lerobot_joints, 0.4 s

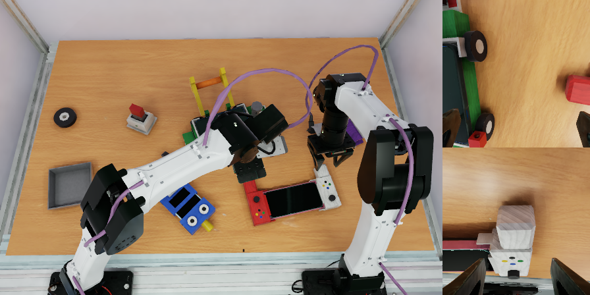R joints 3 121 91 -85 3 -7, 298 -294 60, -41 -8 -91, 20 -98 0, 51. L joints -55 125 110 -59 -9 23, 309 -73 111, 29 -13 -95, -93 -26 -25, 92. Camera 0 -3 863, 40 -1 -92, -1 -100 1
{"right_j1.pos": 3.1, "right_j2.pos": 121.2, "right_j3.pos": 91.4, "right_j4.pos": -84.6, "right_j5.pos": 2.7, "right_j6.pos": -6.8, "right_grip.pos": 55, "left_j1.pos": -54.5, "left_j2.pos": 124.9, "left_j3.pos": 110.3, "left_j4.pos": -59.2, "left_j5.pos": -9.3, "left_j6.pos": 22.9, "left_grip.pos": 99}

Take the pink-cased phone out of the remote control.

{"right_j1.pos": 3.1, "right_j2.pos": 121.2, "right_j3.pos": 91.4, "right_j4.pos": -84.6, "right_j5.pos": 2.7, "right_j6.pos": -6.8, "right_grip.pos": 54, "left_j1.pos": -60.0, "left_j2.pos": 128.2, "left_j3.pos": 115.7, "left_j4.pos": -64.3, "left_j5.pos": -3.5, "left_j6.pos": 16.1, "left_grip.pos": 100}
